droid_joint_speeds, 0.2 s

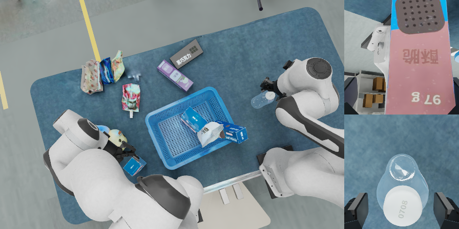R joints 8 -35 -11 -171 -9 137 11, 302 -256 174, 1 0 -100, -77 -63 -1, 62. L joints 48 2 -14 -141 2 87 -45, 182 386 180, -71 -43 -56, 53 -85 -2, 84. Camera 204 208 1158, 14 -4 -99, -29 -96 0

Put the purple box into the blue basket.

[0.00, -0.01, 0.00, -0.01, 0.00, -0.01, 0.00, 0.28, -0.02, 0.00, 0.03, 0.00, 0.00, 0.01, 0.02, 0.00]
